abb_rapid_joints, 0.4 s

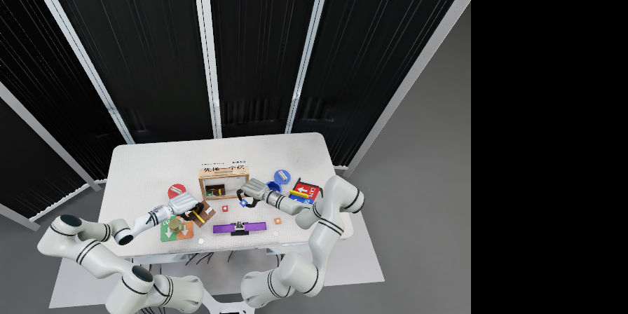R joints 65 -56 -10 -112 -75 52 1, 352 -97 160, -34 53 -78, 73 67 13, 25, tips -16 97 109, -32 119 134, -29 87 77, -41 86 60, -60 81 54. L joints -44 -57 -7 -111 98 42 -6, 305 102 162, -41 -53 -74, 64 -74 18, 7, tips 14 97 104, 40 106 133, 36 84 80, 49 85 63, 64 81 53. Camera -121 -46 1233, 55 -2 -83, -6 -100 -1
T_ROB_R: MoveAbsJ [64.8,-56.3,-9.7,-112.3,-74.5,52.4,1.3], vmax, fine, tool0;
T_ROB_R: g_MoveTo 25.0;
T_ROB_R: Set_thumb [-15.8,96.9,109.2];
T_ROB_R: Set_index [-32.3,119.5,133.7];
T_ROB_R: Set_middle [-28.6,86.8,77.4];
T_ROB_R: Set_ring [-40.9,85.9,60.0];
T_ROB_R: Set_little [-59.8,80.7,54.4];
T_ROB_L: MoveAbsJ [-44.3,-57.0,-6.9,-111.3,98.5,42.2,-6.0], vmax, fine, tool0;
T_ROB_L: g_MoveTo 6.9;
T_ROB_L: Set_thumb [13.7,97.3,103.8];
T_ROB_L: Set_index [39.8,105.9,133.3];
T_ROB_L: Set_middle [35.5,84.2,80.4];
T_ROB_L: Set_ring [48.5,85.3,63.3];
T_ROB_L: Set_little [64.3,81.2,53.4];

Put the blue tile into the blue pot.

T_ROB_R: MoveAbsJ [63.0,-56.3,-11.8,-102.3,-82.4,50.8,10.4], vmax, fine, tool0;
T_ROB_R: g_MoveTo 0.0;
T_ROB_R: Set_thumb [-15.8,96.9,109.3];
T_ROB_R: Set_index [-32.3,119.4,133.7];
T_ROB_R: Set_little [-59.9,80.7,54.5];
T_ROB_L: g_MoveTo 0.0;
T_ROB_L: Set_thumb [13.8,97.3,103.9];
T_ROB_L: Set_index [39.7,105.8,133.2];
T_ROB_L: Set_little [64.2,81.2,53.3];
